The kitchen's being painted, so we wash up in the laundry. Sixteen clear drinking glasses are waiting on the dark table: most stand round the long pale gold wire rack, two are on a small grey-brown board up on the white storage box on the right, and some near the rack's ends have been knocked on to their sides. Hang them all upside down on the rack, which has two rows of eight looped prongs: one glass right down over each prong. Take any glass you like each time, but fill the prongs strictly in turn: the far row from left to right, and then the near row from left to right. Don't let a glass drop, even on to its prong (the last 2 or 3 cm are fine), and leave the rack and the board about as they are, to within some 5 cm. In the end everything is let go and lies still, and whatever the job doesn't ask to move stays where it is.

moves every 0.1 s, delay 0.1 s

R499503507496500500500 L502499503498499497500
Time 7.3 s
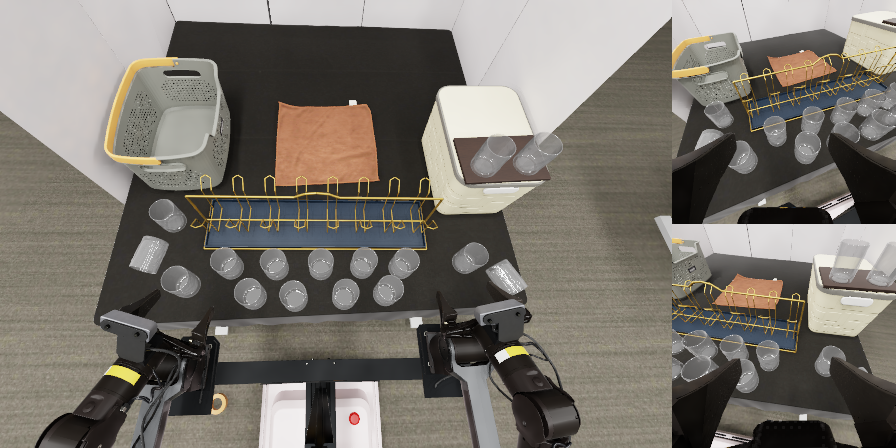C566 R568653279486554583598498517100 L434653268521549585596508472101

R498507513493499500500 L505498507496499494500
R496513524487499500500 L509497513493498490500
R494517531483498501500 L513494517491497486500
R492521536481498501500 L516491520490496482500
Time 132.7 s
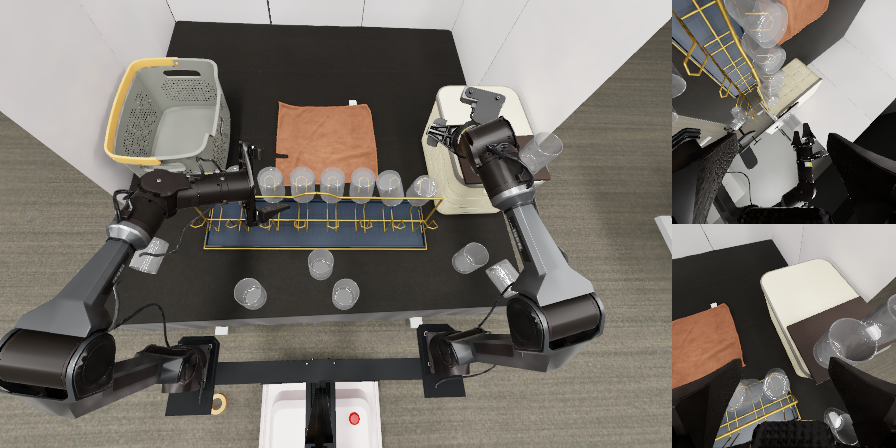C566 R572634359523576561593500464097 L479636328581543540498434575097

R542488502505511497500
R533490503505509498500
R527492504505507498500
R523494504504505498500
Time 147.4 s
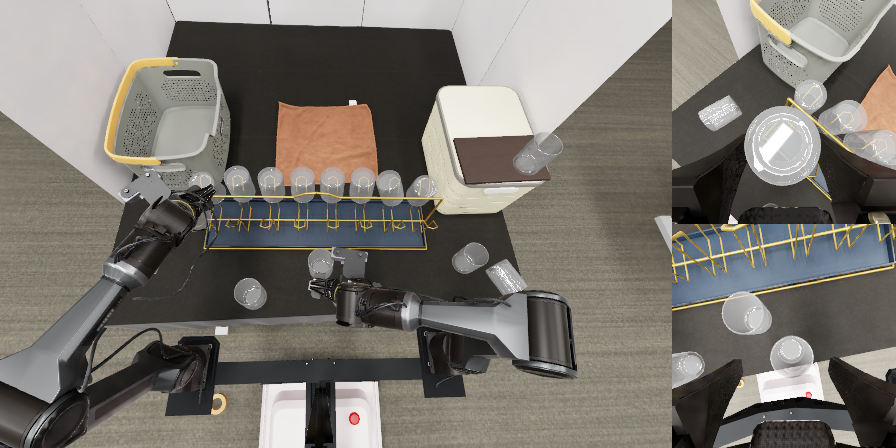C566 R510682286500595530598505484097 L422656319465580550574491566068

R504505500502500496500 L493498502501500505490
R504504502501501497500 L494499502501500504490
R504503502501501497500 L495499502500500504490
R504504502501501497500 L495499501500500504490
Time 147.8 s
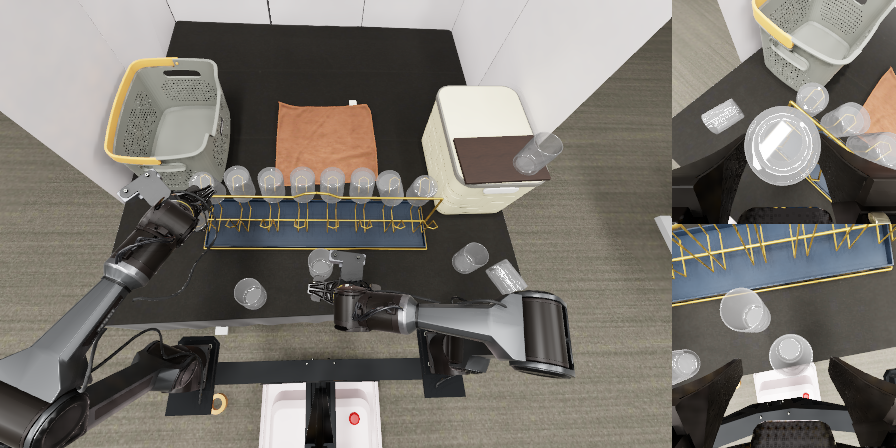C566 R510683285501595530599504485097 L421656319464579550574492567068

R504504502501501497500 L496499501
R504503502 L497500501
R503502501 L498501501
R502501500
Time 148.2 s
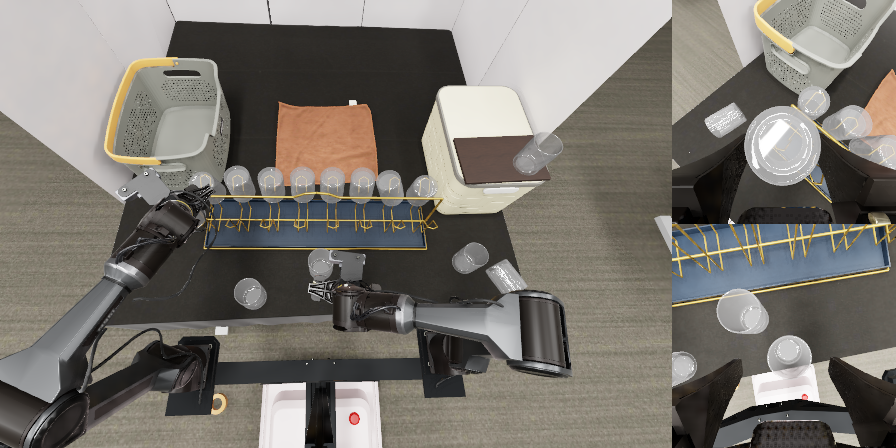C566 R510684285503595531599502484097 L420656319462577551575494566068

hold
hold
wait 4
R501512501 L500514501
R502524503 L501528502
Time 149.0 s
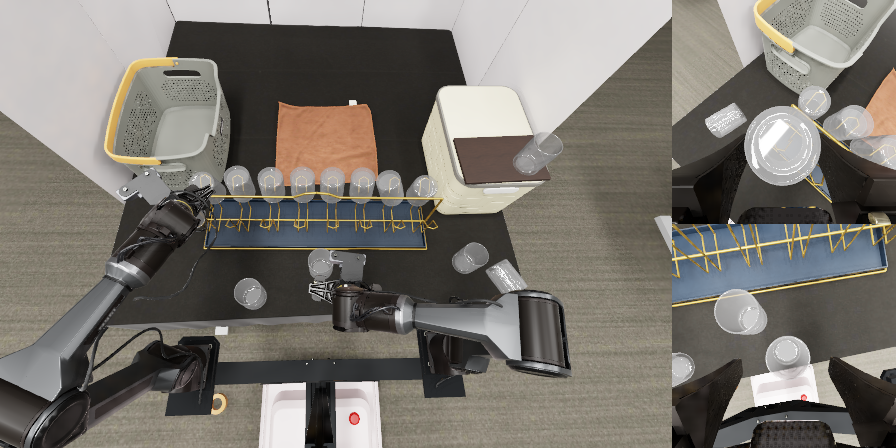C566 R511684285504595531599501484097 L420657319461577550575495566068

R501534503 L502539503502500500490
R498536504 L504542505
R498525504 L505529506503501499490
R497521503 L505526507502502499490
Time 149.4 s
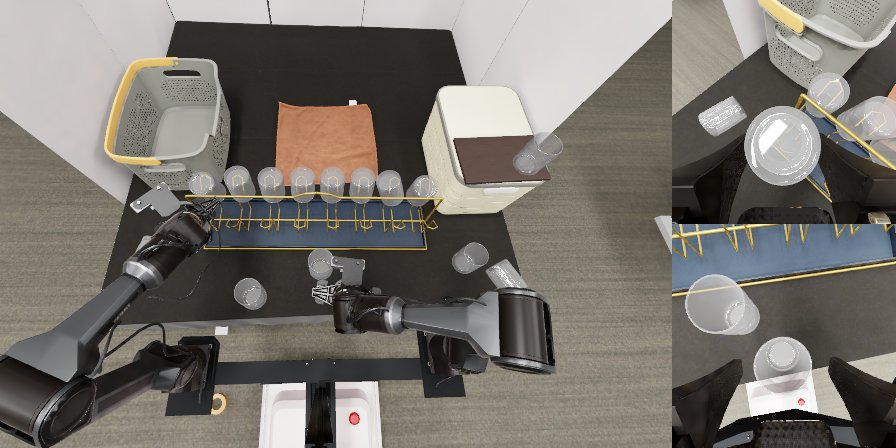C566 R512694286505595531599499485097 L419668319459577549574496568068

R496521502 L505527507502502499490
R496519502 L504524505
R497516502 L503519504
R497508502500500502460 L503509503501500499514
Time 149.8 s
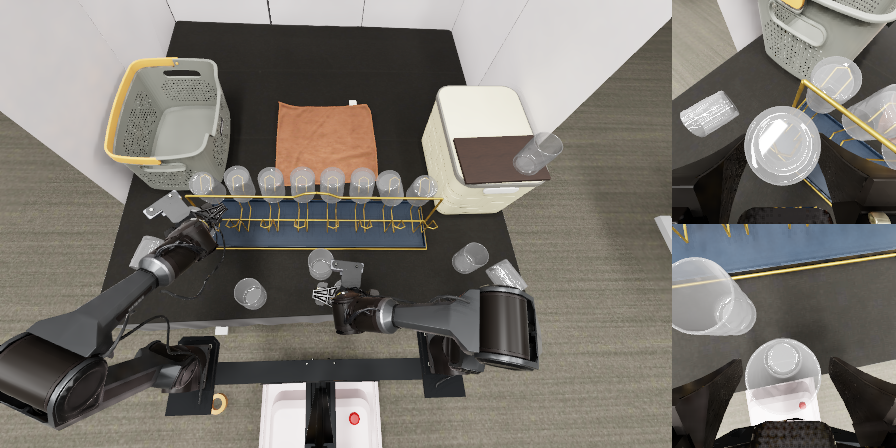C566 R512702286505595531599500485097 L420678320460577550575495566068

R497504502500500502460 L502504502501500499511
R497501501500501502474 L501501501501500499506
R498501501500501501490 L502502500
R498501501500501501490 L502503499
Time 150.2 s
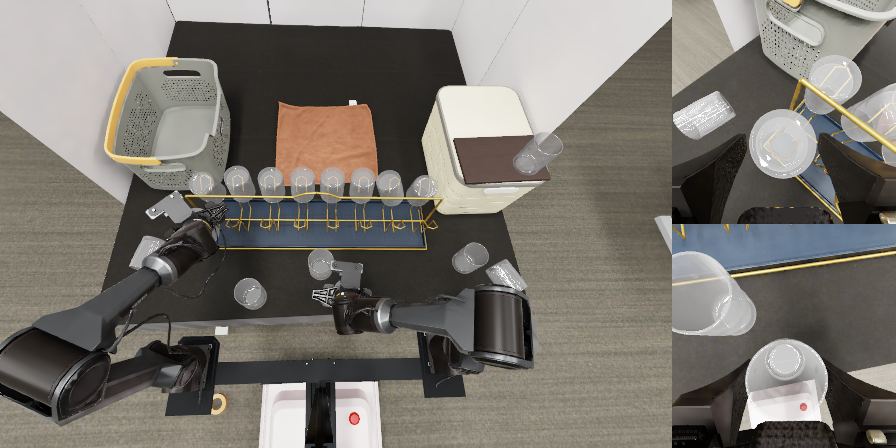C566 R512703286504595532599500485066 L420679321460576552575495566077

R498501501500501501490 L501503499
R498491501 L501494497
R498482501 L501484496
R497469500498501503490 L501474496
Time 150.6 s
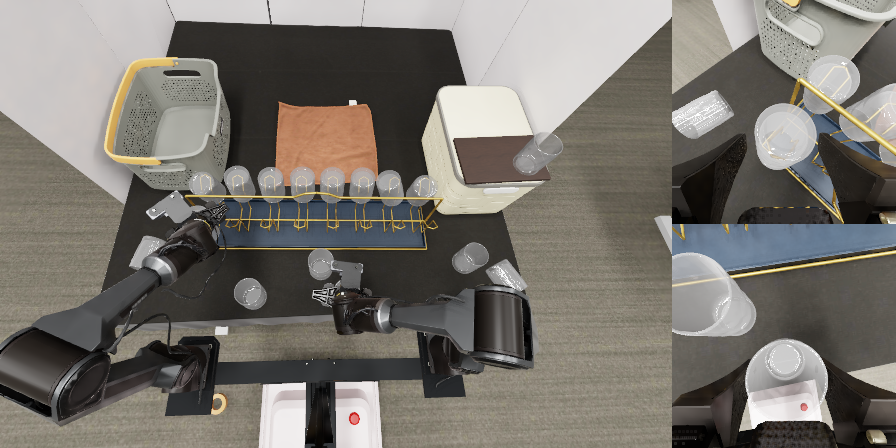C566 R512703286505595532599500484066 L420678321461576552575493566077

R495458500497501506490 L501467496500500499500
R492452500494502512490 L508465495499501493500
R490451500492503517490 L514464495498501488500
R489454501491503520490 L520468496497502483521
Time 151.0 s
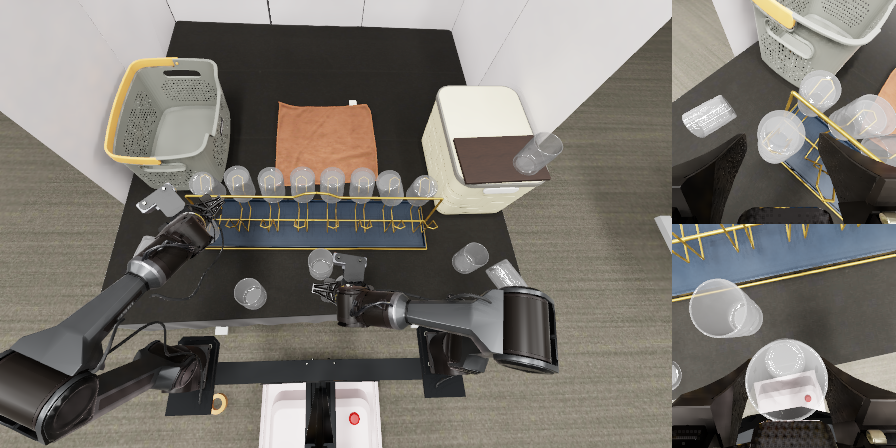C566 R511692287499596527598506481066 L422668321464577553575490565077

R489457501490504522490 L523473497496502479521
R488459505491504523490 L526479498496502477510
R487460508491504525490 L528482498496502476500
R486460514493505526490 L529483499497503476500
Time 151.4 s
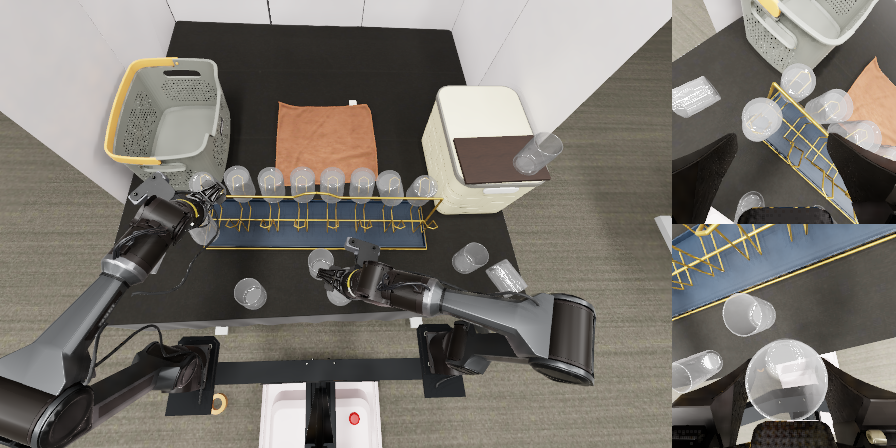C566 R510682287485597517594520473066 L428661321480584550572478566097

R484458518494505527490 L529484500497503476500
R485457523495506527490 L529484501498503476500
R486455526496506528490 L530484501498503476500
R488455529497506528490 L530485502498504475500
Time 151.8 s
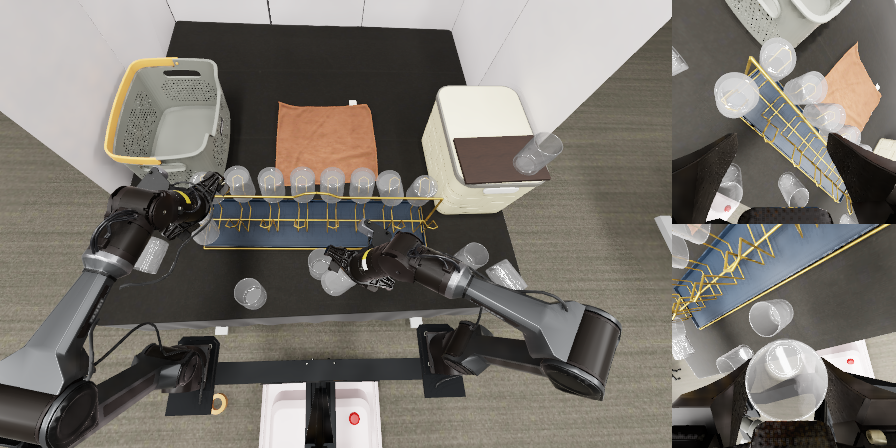C566 R509674292464593508585536462066 L437656321504588548565461566097

R489454531499507528490 L530485502498504475500
R490454533500507528490 L530486503498504475500
R491453533500507527490 L530485504498504476500
R493454533500507527490 L529485504498505476500
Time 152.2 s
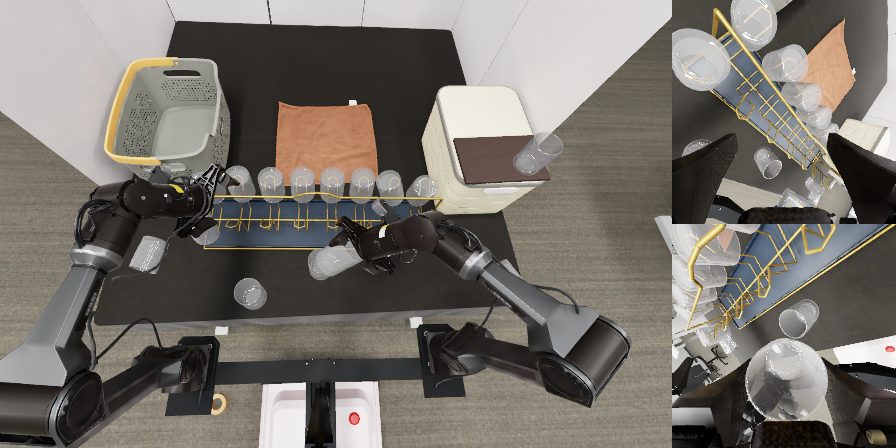C566 R508664303440580506567554449066 L446651322531583546551445566097

R494456532499507527490 L529484504498505475500
R494458531499507527490 L528484504498505475500
R494458531499507527490 L528483504499504475500
R493458531500507527490 L528483504499504475500
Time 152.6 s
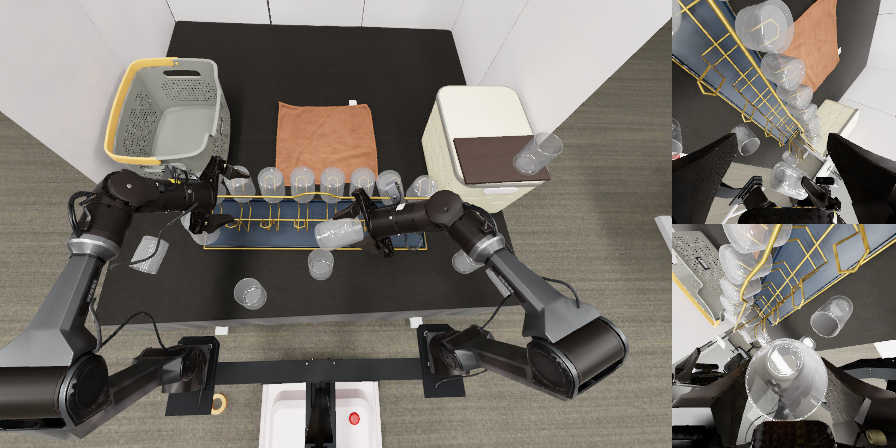C566 R507654314423563510545565439066 L454647324554573542537435566097

R493458531500506527490 L528484503499505475500
R490458530501506527490 L529485502498505474500
R488457530501506527490 L530485501498505474500
R481459526502506524490 L531485502498504475500
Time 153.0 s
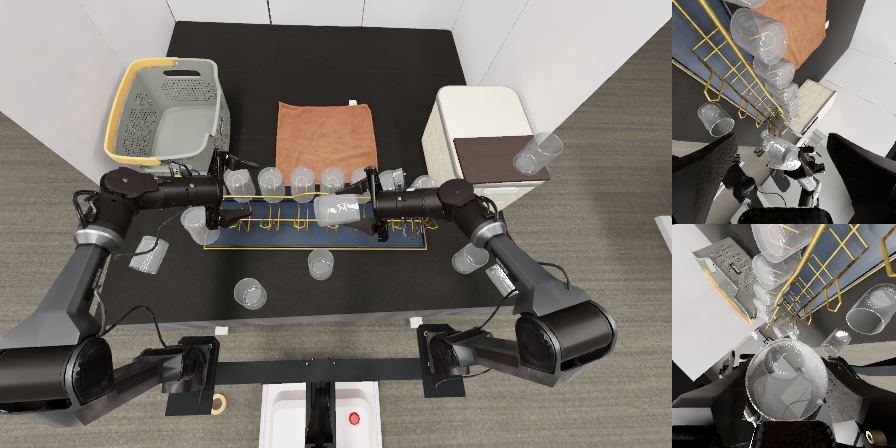C566 R506647324411543515522570432066 L463642326572557540520428566097

R477462521503504521490 L529485502499504478500
R477466516504503517490 L525487502499503482500
R483472509504502511490 L524489500500504487500
R490476505504501508490 L522492499500503490500
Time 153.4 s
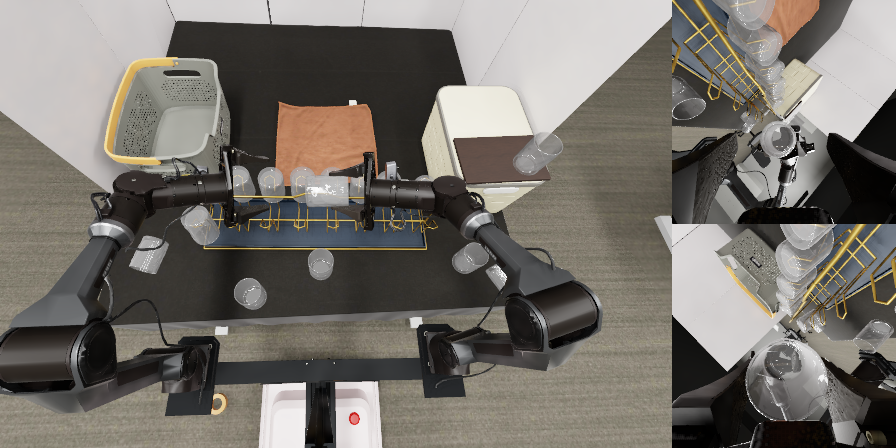C566 R501643331406528520506570429066 L470639328583541538505426567097

R495477502505500506490 L519493498500503492500
R496478501505500505490 L516494499501502494500
R496478501505500505490 L513495500501501495500
R496478501505500505490 L512496501501501495500
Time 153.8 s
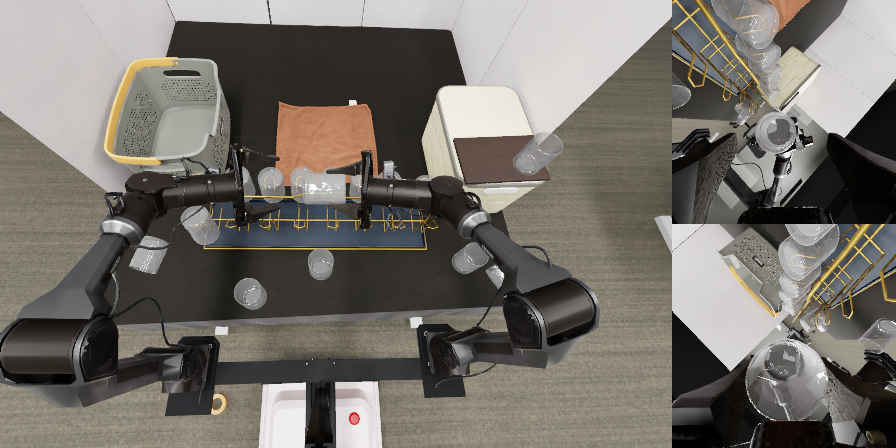C566 R500642332406526521504570429066 L475637327587535536502426567097

R497481500504499504490 L511496501501500495500
R499486499503499503490 L511496501501500495500
R499491497 L509497501501500496500
R500495497 L506497501
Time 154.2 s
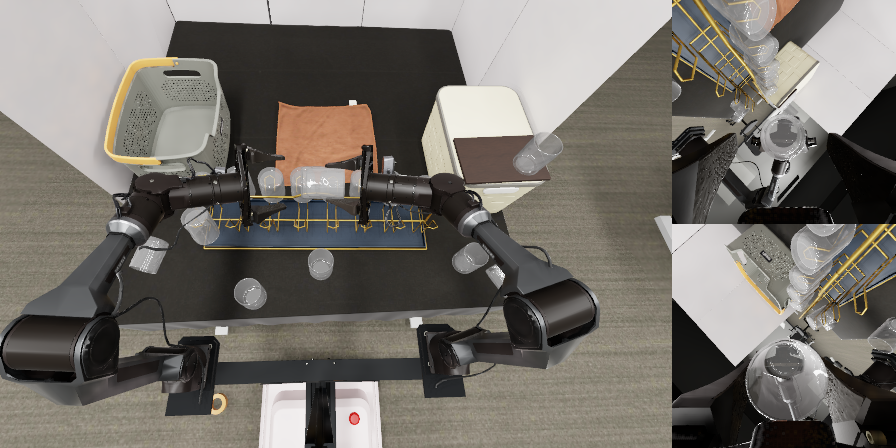C566 R499638333405523522502572431066 L478637328588532536500426567097

R500497498 L504498501
L503498501
L503498500
L503497500
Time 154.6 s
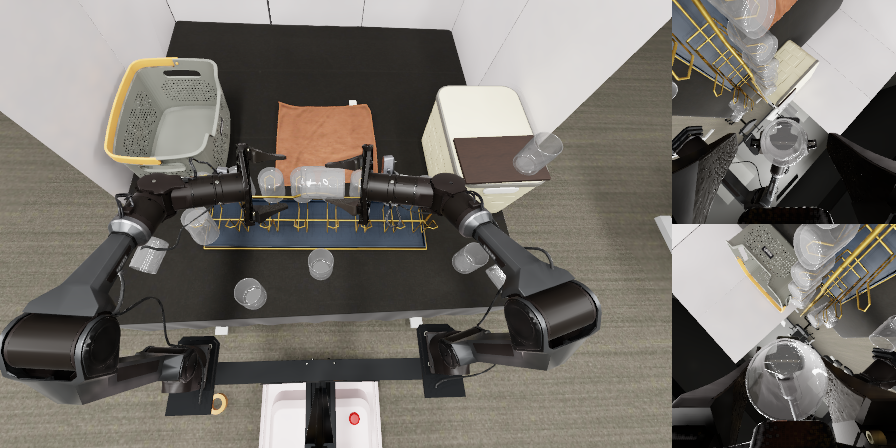C566 R499637332405521521501573432066 L478637328588531536499426567097

L502498500
hold
hold
hold
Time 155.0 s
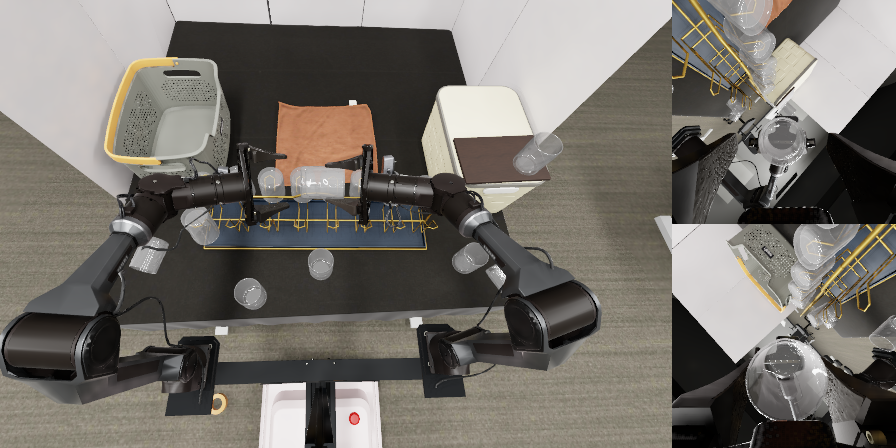C566 R499637332405521521501573432066 L479636328588530536498425567097

hold
L513499500
L525499499499501500500
L533498499
L534496501500500499500
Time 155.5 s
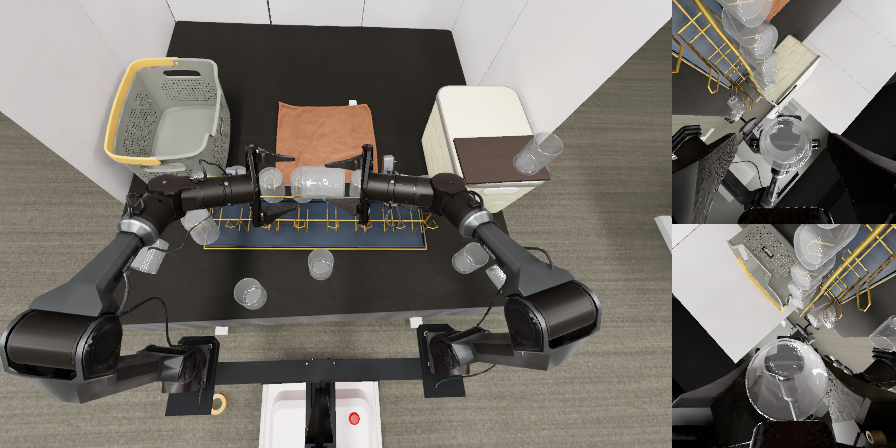C566 R499637332405521521501573432066 L483637327589530535499425567097

L527494503
L520494504
L510495504500499499460
L504495503500499499460
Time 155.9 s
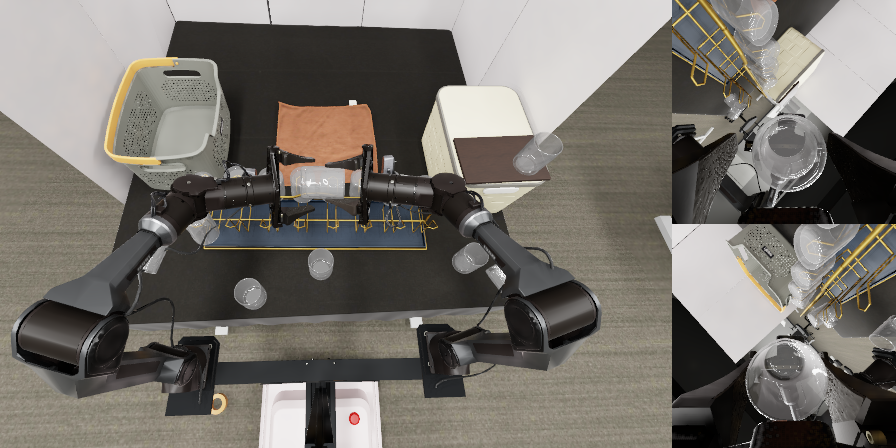C566 R499637332405521521501573432066 L493637327589530534500426567090

L501495503500499499474
L501497500500500500491
L501497500500500500491
L501498500500500500491
R500500501500501500526 L501498500
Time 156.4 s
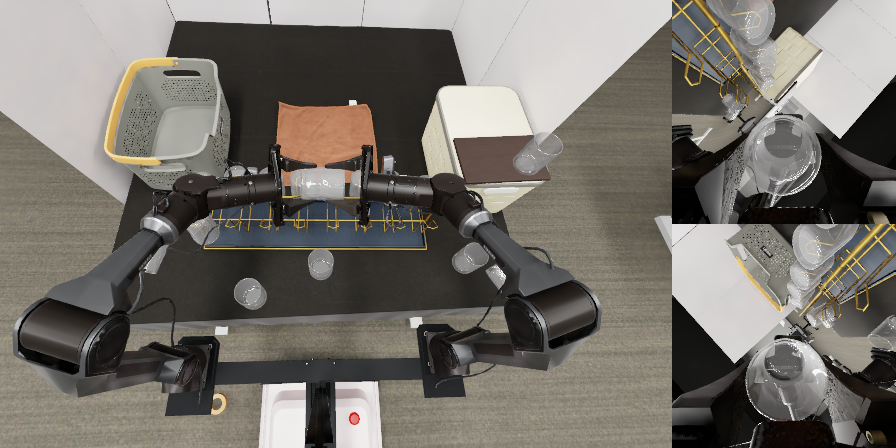C566 R499637332405522520502573432066 L494636328589530535499425567066

R500500501500501500526 L501497500
R500502501500501500517 L500497500
R500508500 L500494500
R501509500 L500494500
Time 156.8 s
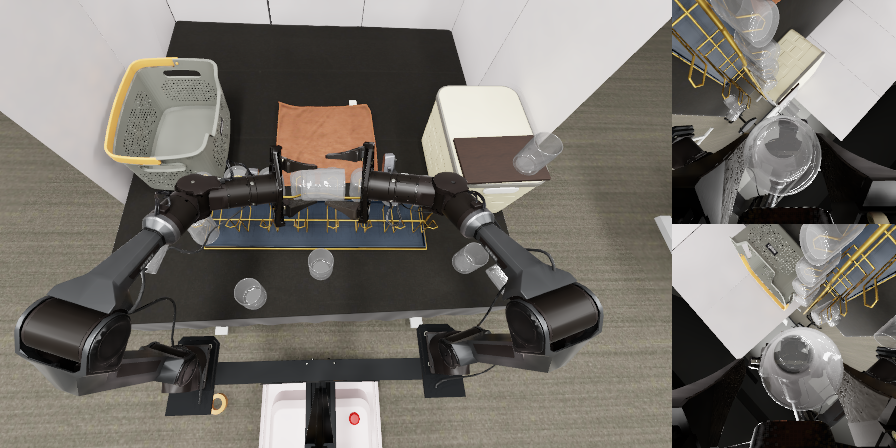C566 R499634332404519522500574432091 L494638328589531534499426568066

R501509500 L500494500
R500508500 L500495500
R510506501 L490496500
R519505501 L480497499
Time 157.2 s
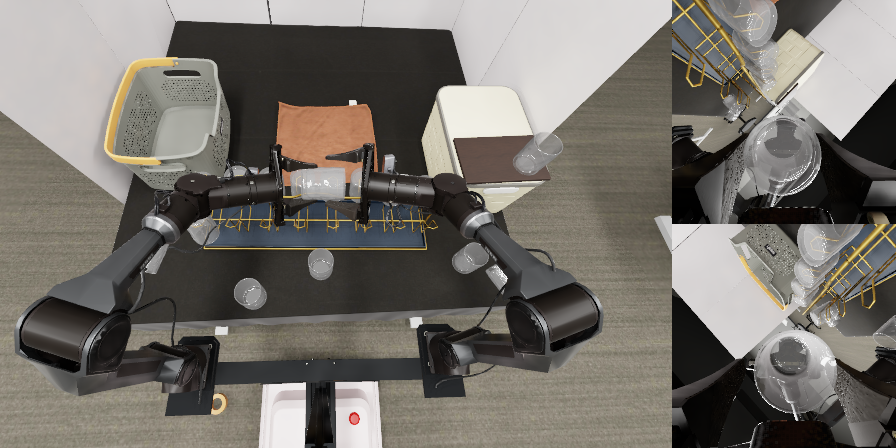C566 R499635332404520522500573432092 L494637328589531534499426567066

R530504501500500498500 L469499498500500502490
R536502499501499496500 L462502497501500505490
R540501501503500492500 L464507495501500510490
R542502503504501489500 L469509493500499514490
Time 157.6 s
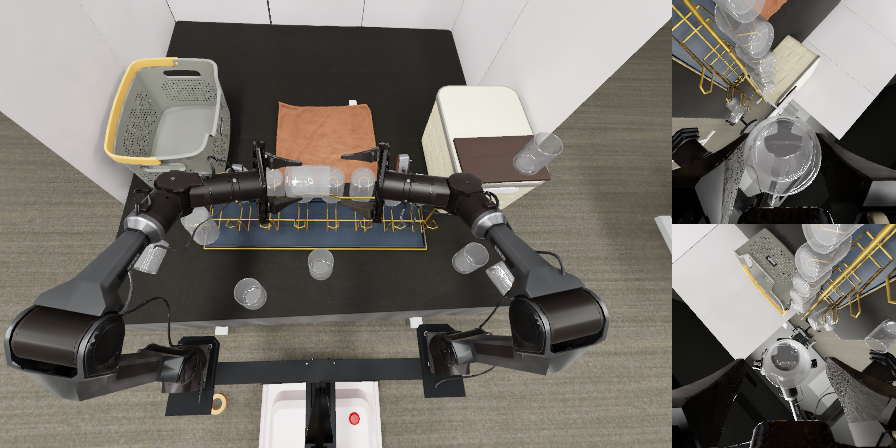C566 R508637334405523523501574432092 L485636329588533535502425566066

R540501505504501488500 L474509493500499515490
R540500507505502486506 L476508494501498516490
R541500509505503483506 L476507495502498518490
R535500508505503485500 L480506497501498516490
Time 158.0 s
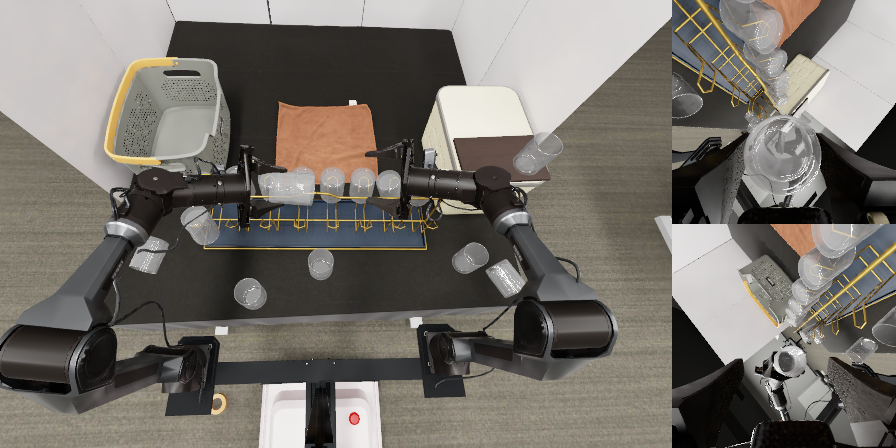C566 R522637337410534527510577436096 L477639326581547536515426566066

R536501509505504484500 L479507498502497517490
R539501511505504482500 L478508498502496519490
R531500509504504485500 L482506499502496515490
R533500509504504484500 L482506499503496517490
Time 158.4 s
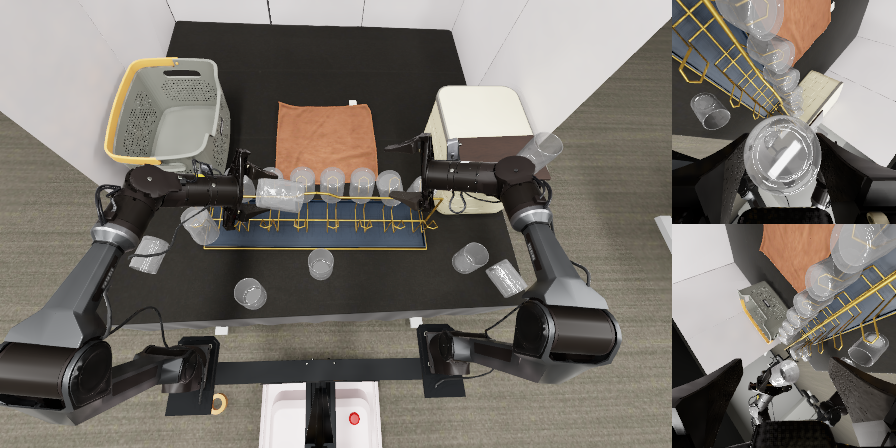C566 R533638341419547534521578441097 L471642324569562537528430565066

R537500511505505482500 L481507500504496519490
R531499509504504485500 L485505501504497515490
R534498509504504484500 L483505502504496516490
R539497510505505481500 L481505502505496518490
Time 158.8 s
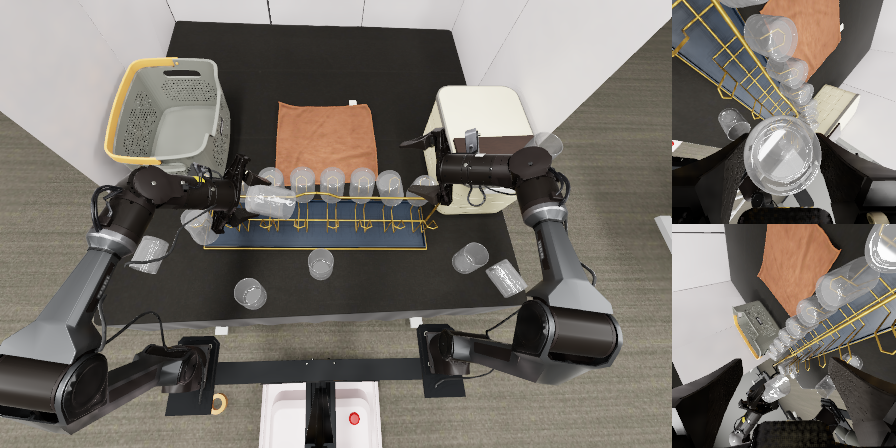C566 R543638344429558539532577445097 L466645322556574537540436565066

R532497509504504485500 L484503503505496515490
R535498509503505484500 L482503503505496516490
R539498509503505482500 L481504503506496518490
R534498508503504485500 L484502504506497515490
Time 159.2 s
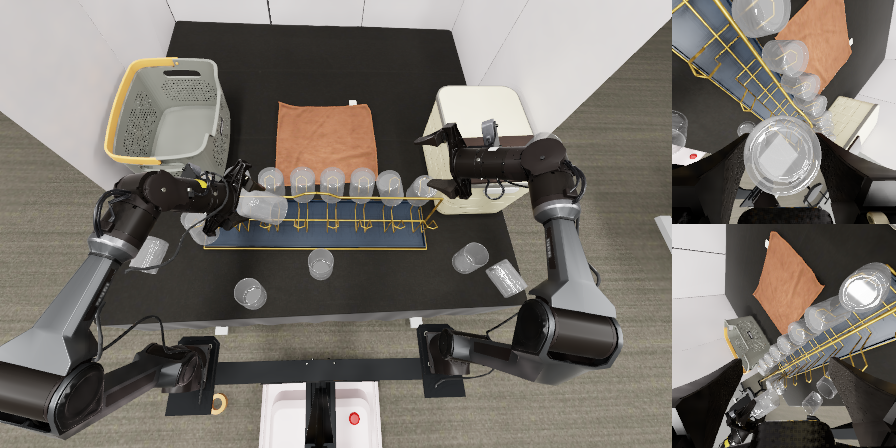C566 R552637347439566544542574447097 L462647321543581539549443565066

R537498508503505483500 L482503503506497517490
R541498509503505482500 L481503503506497519490
R536499509502505484500 L483502503505497515490
R539498509502505483500 L481502503505497516490
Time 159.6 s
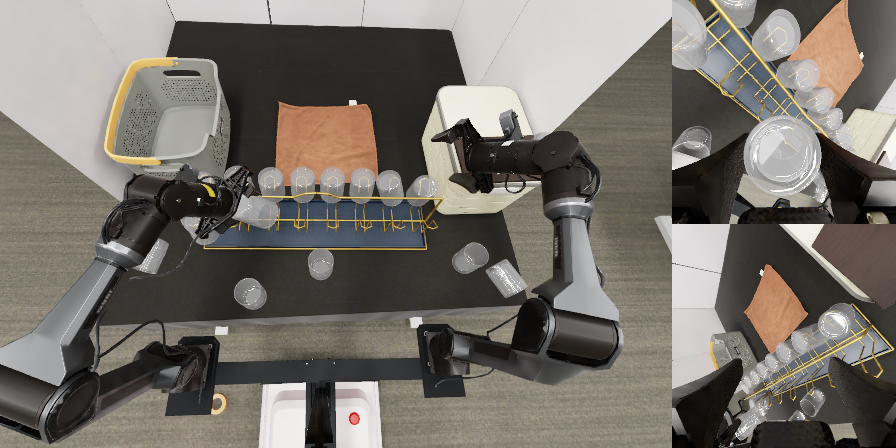C566 R564636350456574551555567449097 L457650320524588542560453565066

R543498510502506482500 L481503502506498518490
R538498509502505485500 L484503502506498516490
R540496509502505483500 L481504501505498517490
R544495511503506481500 L479507500505498519490
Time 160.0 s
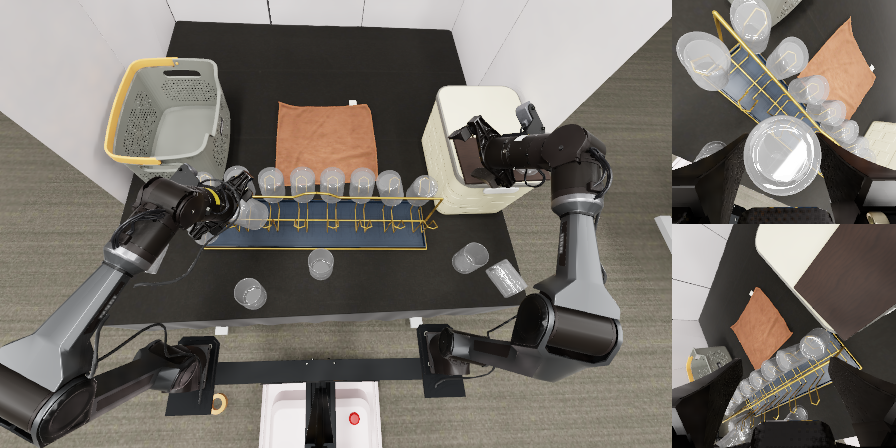C566 R575635352471579554563558449097 L452651319508589545566462564066

R540495510503505483500 L482506500504498517490
R543494510503505482500 L481506500505498518490
R545492510503505481500 L481507500505498519490
R540492509503505483500 L483507501504498517490
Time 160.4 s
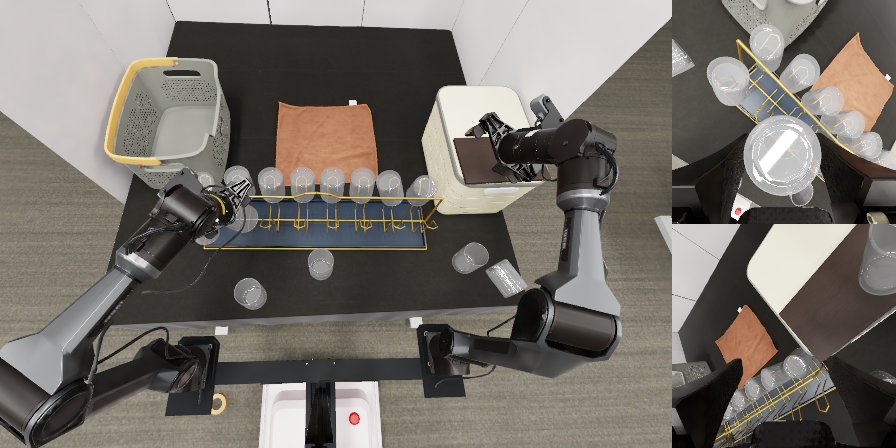C566 R586634354488581557570548447097 L448654318491588547571473565066

R543492509503505482500 L483507501504498517490
R546491510503505480500 L484507501504499517490
R542491509502505482500 L486508501503499515490
R544490510502505481500 L489506502502500510490
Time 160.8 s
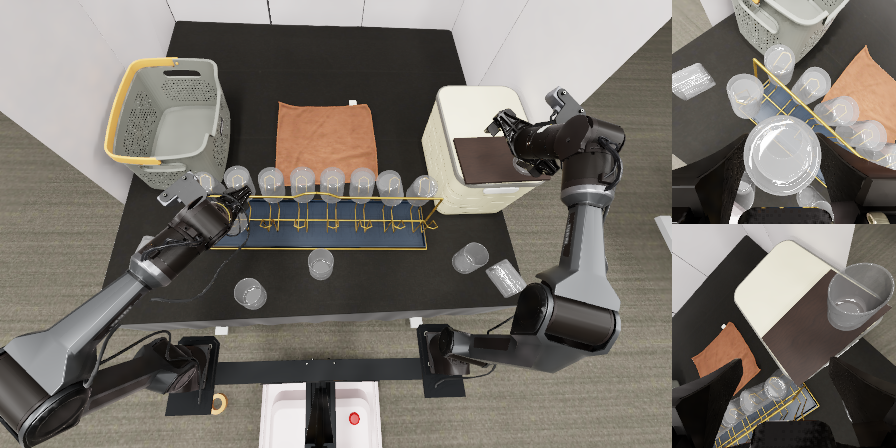C566 R598632357505581559576535445097 L443655317476584549574483565066

R546489510502505480500 L493504503501500506490
R542490509502505482500 L495503504501501504490
R542491509502505483500 L496503503501501504490
R540491509502505484500 L496503504501501504490
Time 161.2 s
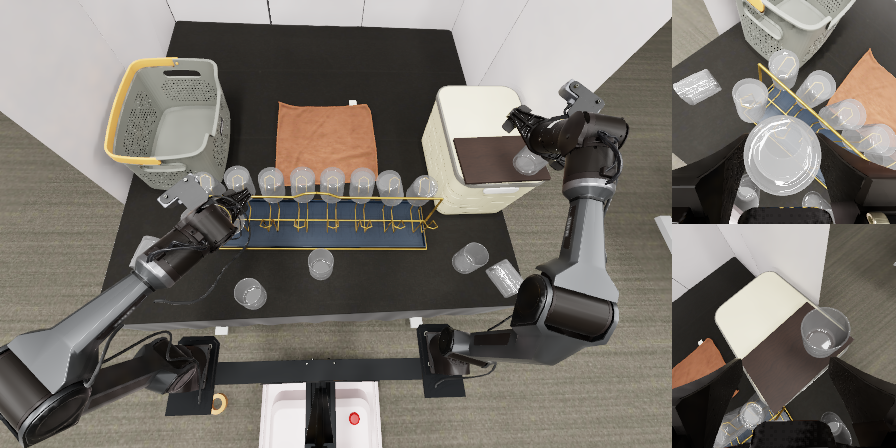C566 R610630360522577559579522442097 L442656316473583549574485566066

R538492509502504484500 L496503503501501504490
R532492508502503487500 L497503503
R527492507502503489500 L499502502
R523493506502503490500
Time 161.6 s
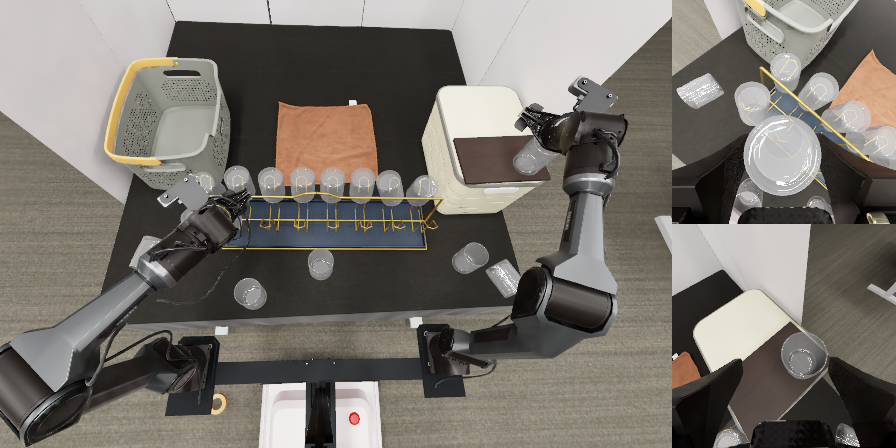C566 R619629362534573559579512440097 L441656317470582550575487565066

R520494506502502491500 L501500502
R518494505502502493500
R517495505501502494500
R517495505501502494500
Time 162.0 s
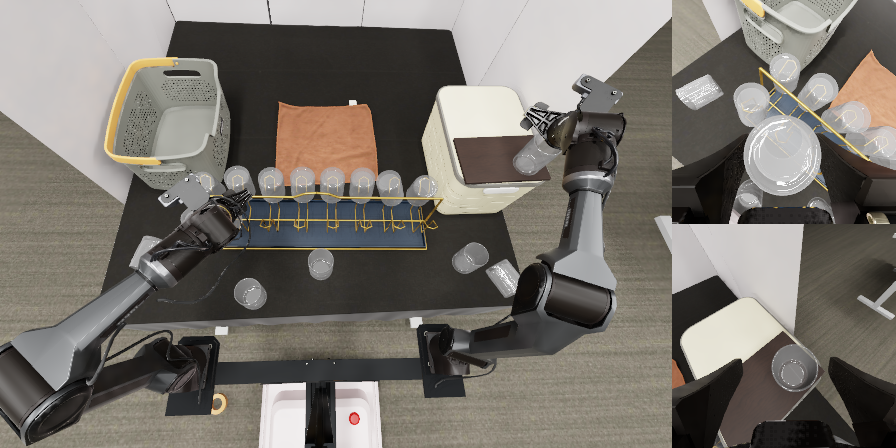C566 R623628363540570559579507439097 L441657317470581550575487565066

R516495504502502494500
R515495504502502494500
R512495503502502495500
R509497502501502497500
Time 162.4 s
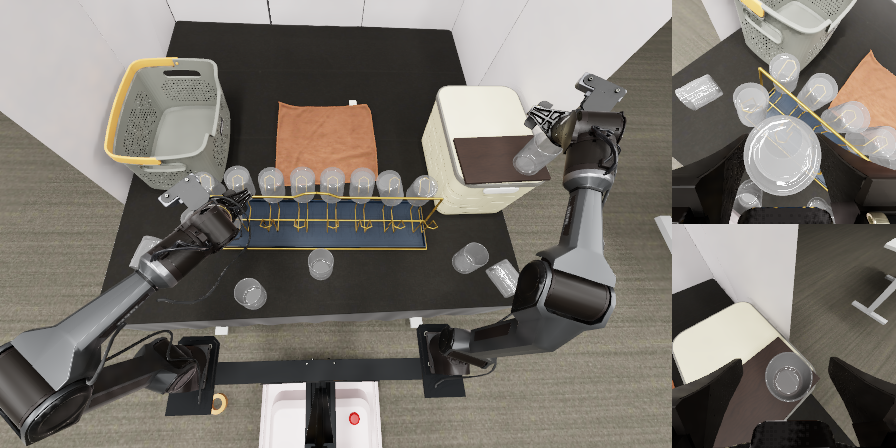C566 R627628364543568559579503438097 L441657317470581550575487565066

R508498502
R507498502
R506497502
R506496501
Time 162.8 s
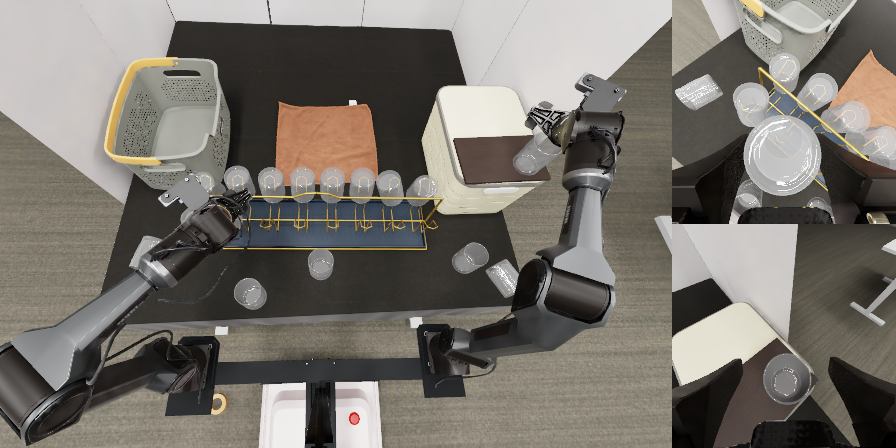C566 R627628364545568559579502438097 L441657317470581550575487565066

R505497501
R504498501
R502498501
hold
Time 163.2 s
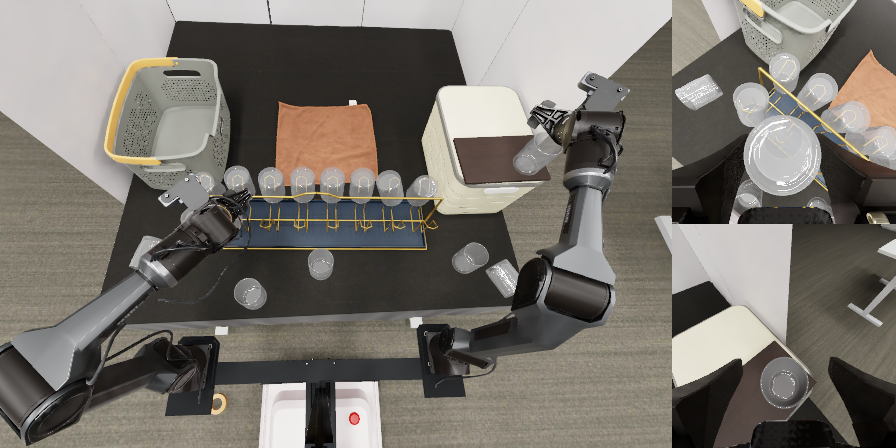C566 R629627365546567559578502437097 L441657317470581550575487565066

hold
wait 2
R499512500 L500513503499500499490
R499523500 L500527506498500498490
R498532500 L500539509497500497490
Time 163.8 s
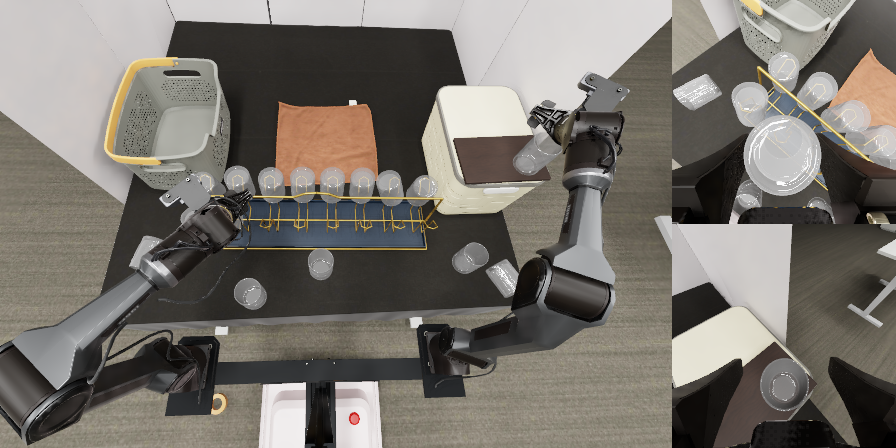C566 R629629365546566559578502437097 L441659318471581550576487564066

R497533499 L500543510497500497490
R497520498 L500530507498500497490
R497515499 L501526507
R497515499 L500527507
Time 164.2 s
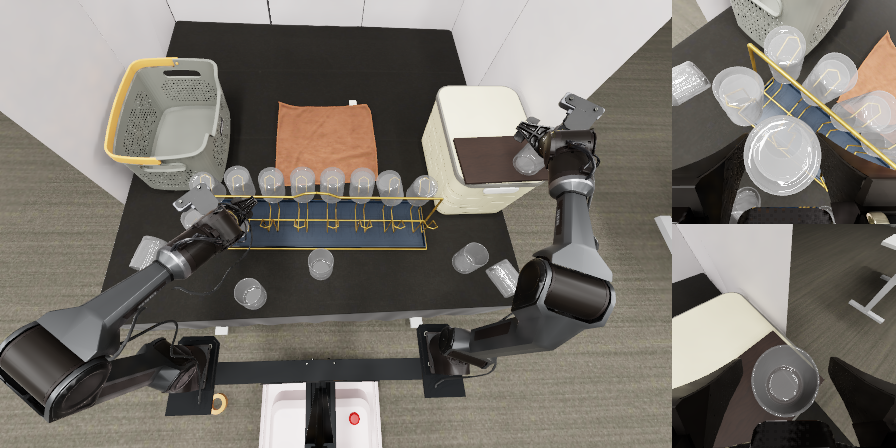C566 R629640365546567558577501437097 L441670320473584547576488564066

R497514498 L500525506
R497512498 L499520505
R498505498501499500460 L499510503501498499514
R498500498501499500460 L499503501501498500512
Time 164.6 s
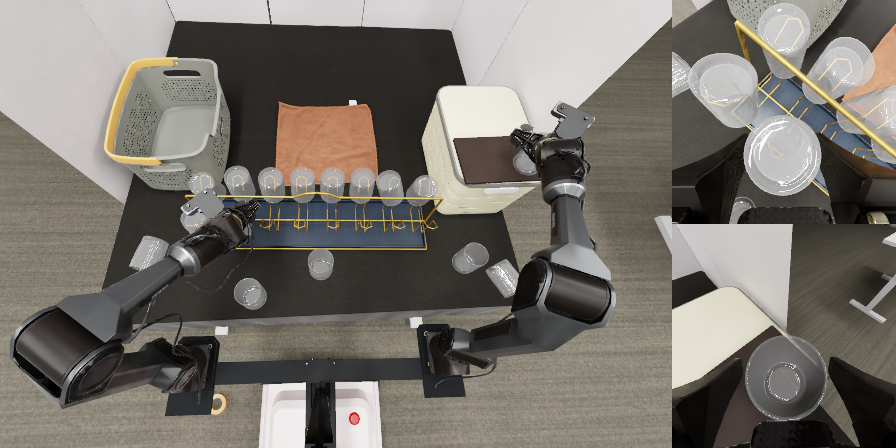C566 R629645365546567558578501437090 L441679322474584548576488564068

R497498498500499499474 L498501500500498500507
R498498497500500500490 L498502498
R498498497500500500490 L498502498
R498498497500500500490 L499502497
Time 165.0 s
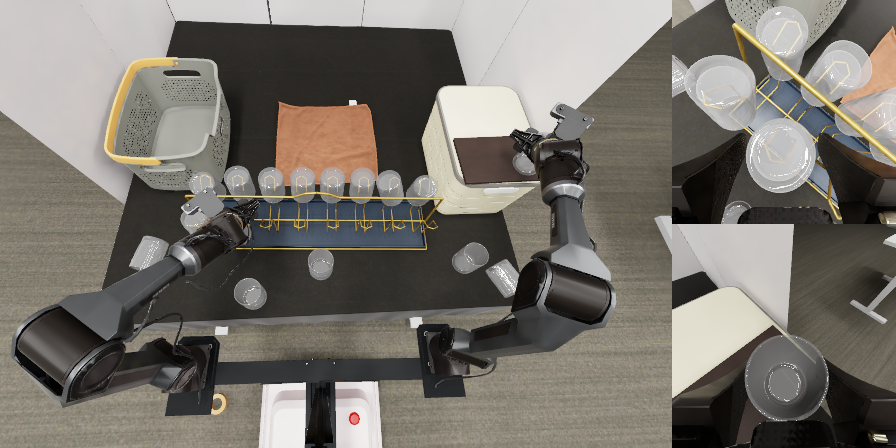C566 R629646365546566559578502437067 L441679323474583549576487564077

R498489498 L499493496
R499480499 L499484494
R492469497500500502490 L499475492
R485459497502500505490 L499469491500500499500
